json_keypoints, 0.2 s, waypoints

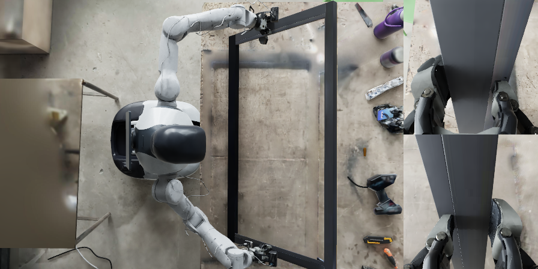R 528 -579 260, 83 0 -55, -1 -100 -1, 41. L 538 594 257, 81 0 -58, 0 -100 0, 50. Camera 202 8 1964, -2 1 -100, 100 0 -2
{"right": {"points": [427.8, -579.1, 326.7, 528.0, -548.4, 260.8, 527.5, -609.6, 260.0]}, "left": {"points": [439.8, 594.7, 326.5, 537.4, 559.5, 256.7, 537.6, 629.4, 256.8]}}

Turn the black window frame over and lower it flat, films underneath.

{"right": {"points": [409.0, -579.5, 301.0, 499.7, -570.3, 222.3, 499.5, -590.3, 222.3]}, "left": {"points": [423.8, 593.8, 300.2, 512.7, 579.6, 219.8, 513.0, 606.0, 219.8]}}
